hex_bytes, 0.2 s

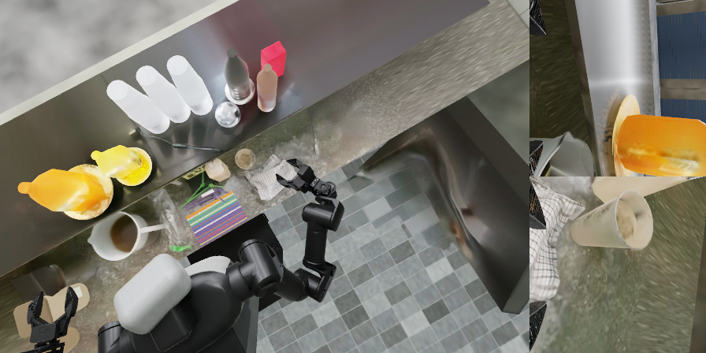R 76 1108 170, -61 63 48, 63 2 78, 68. L -733 940 -278, -15 26 95, 99 0 16, 92. Camera 1254, 0 99 12, 100 0 0

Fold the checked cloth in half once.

7D477783B7CA7C8823617800800800800800800000
